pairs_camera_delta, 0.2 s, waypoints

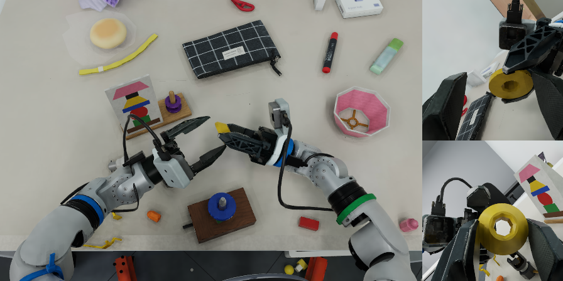R 22 -14 606, -94 -30 -15, -4 -34 94, 44. L 2 -10 585, 86 -51 6, 46 82 34, 57. Camera 671, 0 -44 -90

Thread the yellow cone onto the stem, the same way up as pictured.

R: position x=+3 y=-3 z=-2 rotation rx=+0.8 ry=-0.3 rz=+0.1 grip=-5 | L: position x=-9 y=+8 z=+10 rotation rx=-1.7 ry=-2.3 rz=+0.5 grip=-1
